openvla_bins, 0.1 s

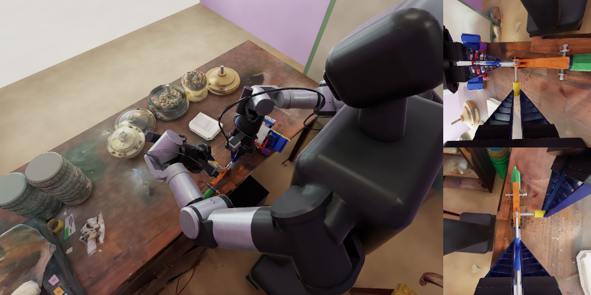R 51 51 964, -32 81 50, -78 -52 35, 12. L -38 60 953, 56 21 80, -50 86 12, 14. Camera 910, 0 -53 -85

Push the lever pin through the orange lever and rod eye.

128 128 128 128 128 128 0 129 129 127 128 128 128 0
